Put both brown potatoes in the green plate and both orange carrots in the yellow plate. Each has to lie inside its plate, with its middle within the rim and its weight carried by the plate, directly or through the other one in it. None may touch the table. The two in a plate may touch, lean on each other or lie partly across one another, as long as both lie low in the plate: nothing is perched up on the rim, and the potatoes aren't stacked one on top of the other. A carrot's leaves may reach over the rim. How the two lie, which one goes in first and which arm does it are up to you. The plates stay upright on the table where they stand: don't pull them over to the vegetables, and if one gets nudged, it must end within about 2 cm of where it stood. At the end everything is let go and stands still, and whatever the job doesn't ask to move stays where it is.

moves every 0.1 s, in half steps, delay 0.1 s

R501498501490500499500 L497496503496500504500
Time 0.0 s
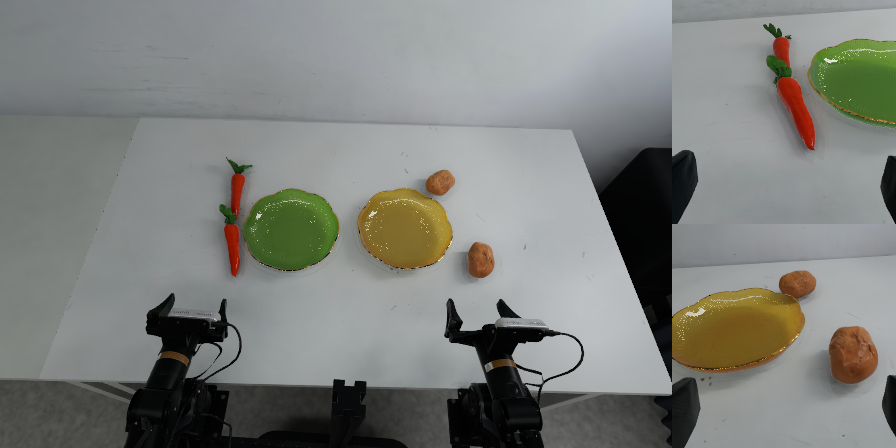C558 R573697327494530595600504505100 L429701326505534594600505493100

R503496503479502499500 L493492504492498506500
R504492510466504500500 L493488510484496504500
R504486516459504499500 L493484513480494500500
R506486525455506503500 L497488517477492495500
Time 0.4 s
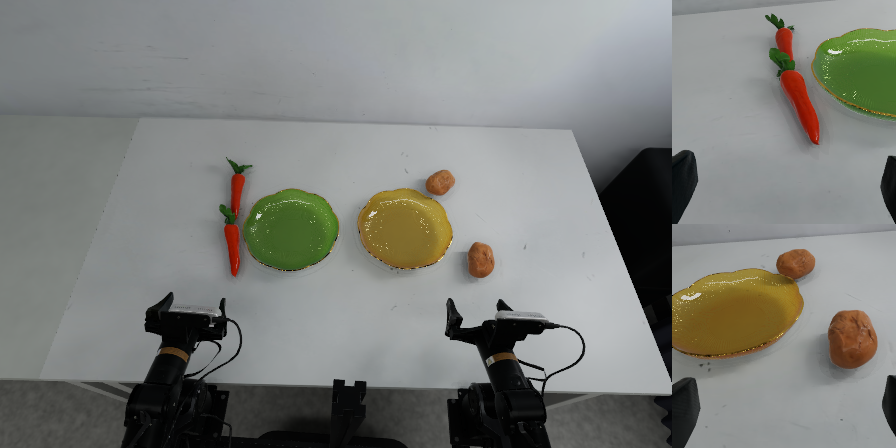C558 R573698327494543590600505504100 L428701327503540592600507493100

R505488532453510505500 L497492520476492490500
R505492544455514509500 L500496523476490490493
R503494551456516510500 L503498525476490488493
R505496566458518509500 L506502528476488488488
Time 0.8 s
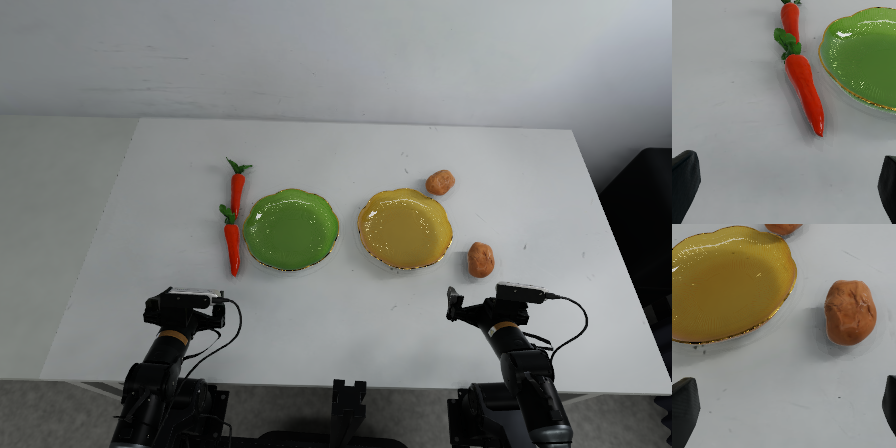C558 R573697333496565576599510497100 L427700330501552585600504497095

R504496576456520508500 L506504531474488489491
R504498585462520507500 L506504531479488493487
R504500588468522505500 L505504530480488495491
R504502582473518505500 L505504527483490497495
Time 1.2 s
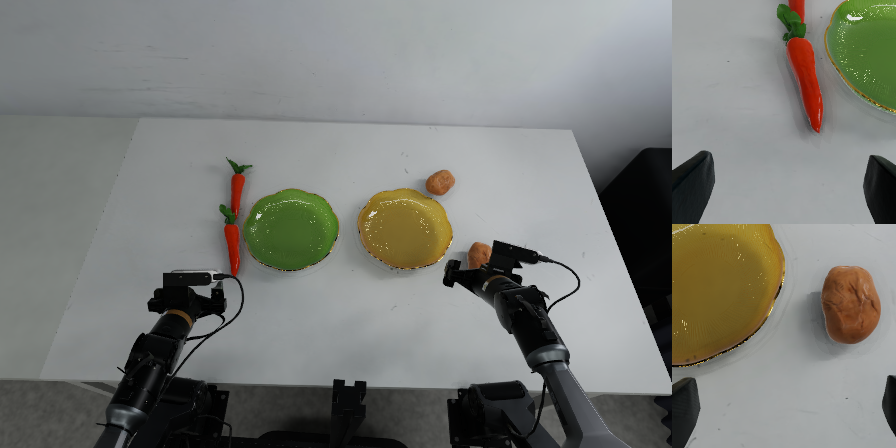C558 R574697345500581559598513483100 L428701335499563577600498503079

R504504582479518504500 L505506527484492496490
R504508585480518503500 L506508528484492496491
R502506589483520503500 L506510531486492497500
R502504564487516502500 L504506524489492497500
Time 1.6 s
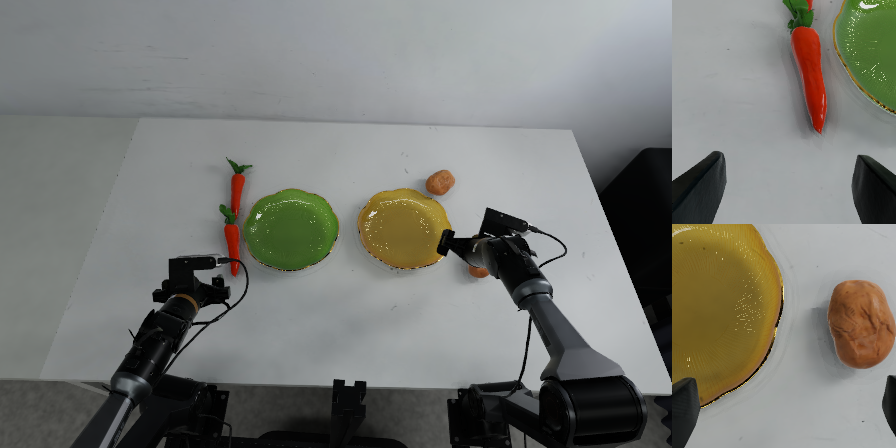C558 R574700359502589546595513471100 L428703339496571571600498508068

R502504564489514500500 L507506527490492499490
R504506571490516502500 L509508531489492497490
R502508586490518502500 L509512537486492497494
R502506564493514499500 L507510527490494499500
